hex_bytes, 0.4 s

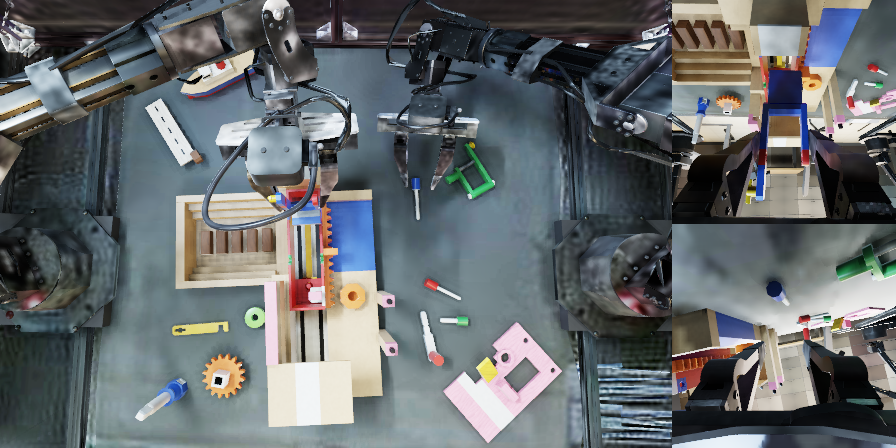R 139 631 154, -5 46 -89, 97 -19 -15, 36. L -45 491 89, 6 72 -69, 100 -1 7, 44. Camera 699, 0 99 12, 100 0 0

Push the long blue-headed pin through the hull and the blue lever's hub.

81E8047F47B28427056A17FC7FD7FE7EF7FE805FFF
